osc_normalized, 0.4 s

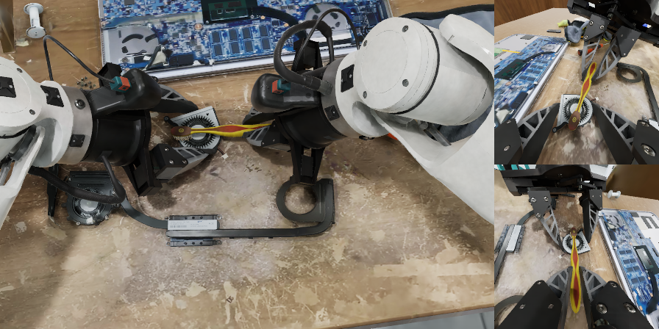R 472 -54 22, 28 54 -79, 96 -20 20, 12. L 488 15 10, 13 -75 -65, -98 -17 0, 53. Camera 106 19 790, 39 -7 -92, -17 -99 0

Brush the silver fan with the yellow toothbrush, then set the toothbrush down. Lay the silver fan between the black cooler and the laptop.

[-0.005, -0.236, 0.001, -0.023, 0.002, 0.000, 1.00, 0.000, 0.000, 0.000, 0.000, 0.000, 0.000, 0.11]
